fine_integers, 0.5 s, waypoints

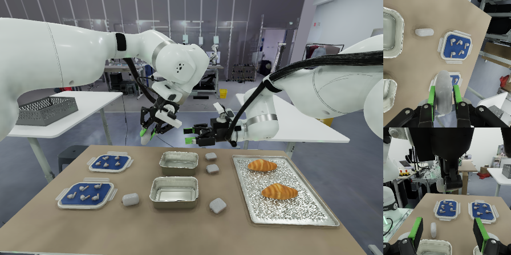R 479 -16 264, -13 99 -5, 99 13 -4, 76. L 462 124 278, -9 57 -81, -25 78 57, 25. Camera -83 -43 575, 90 0 -44, 1 -100 1
47867,-1620,26360,-11681,-12794,-10629,7635,46198,12383,27768,4215,-29555,-9531,2468

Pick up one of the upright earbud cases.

46816,11855,27450,-8248,-9238,-12648,7625,46012,16225,31583,1929,-29263,-10078,0
